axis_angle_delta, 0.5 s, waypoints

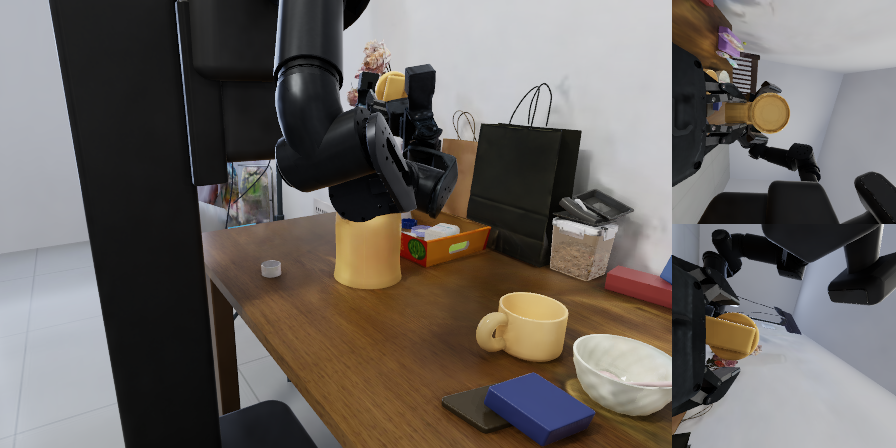R 271 -65 415, 26 84 48, 92 -36 14, 93. L 273 -42 360, -27 -94 20, -95 30 11, 33. Camera -338 -868 429, 48 82 -29, 86 -51 0

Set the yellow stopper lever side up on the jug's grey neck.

right position: 0.0 0.2 0.2; rotation: 0.54 -0.82 0.19 0.3; gripper: 5.2
left position: 0.0 0.0 0.0; rotation: 0.72 -0.10 0.68 0.1; gripper: 0.0
